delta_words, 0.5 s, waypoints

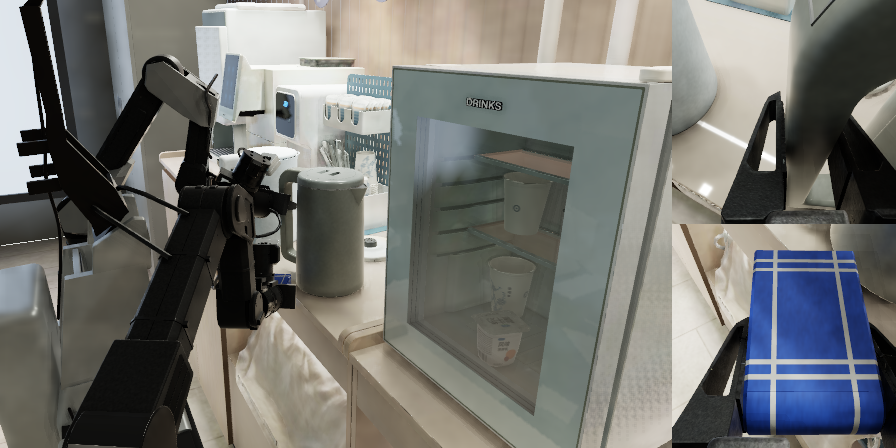R -116 470 934, 9 35 93, 100 0 -9, 52. L -99 344 1101, 54 33 77, 82 -1 -57, 18. Camera 494, 0 33 94, 100 -1 0

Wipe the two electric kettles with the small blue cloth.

R down 1 away 1 ccw 1 close 41 L near 10 tipleft 1 open 18
